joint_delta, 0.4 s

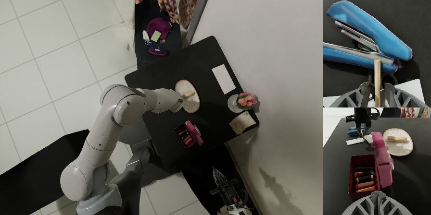R joints -52 -53 65 -80 14 16 84, 455 -98 206, 0 87 -50, 100 0 0, 0. L joints -22 -55 77 -85 117 -31 33, 378 373 25, -8 23 -97, 94 33 0, 16. Camera 316 275 940, 4 6 -100, 91 -42 1

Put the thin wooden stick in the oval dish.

L501498499500498499499484
